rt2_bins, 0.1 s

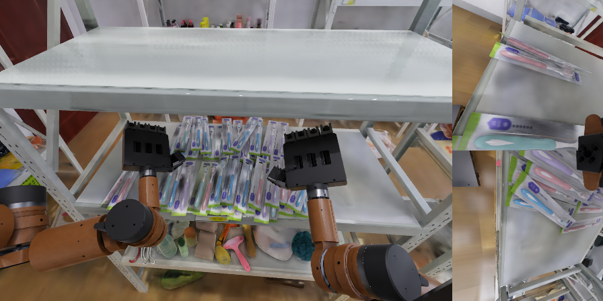R 533 -267 146, 42 -30 -85, -59 62 -51, 47, tips -96 -74 149, -100 -121 152, -76 -139 151, -37 -90 44, -18 -109 36. L 673 197 91, 39 29 -87, 63 61 48, 51, tips -97 74 149, -105 127 149, -80 144 148, -36 90 43, -18 109 35. Base. Head -6 42. Camera 94 -6 605, 74 -7 -67, -10 -99 -1

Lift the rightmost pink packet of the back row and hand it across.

0 128 128 128 128 128 128 177 128 128 128 128 128 128 128 128 128 128 128 128 128 128 128 126 122 128 128 128 126 170 128 128 128 128 128 128 128 128 128 128 128 128 128 128 128 131 131 129 128 128
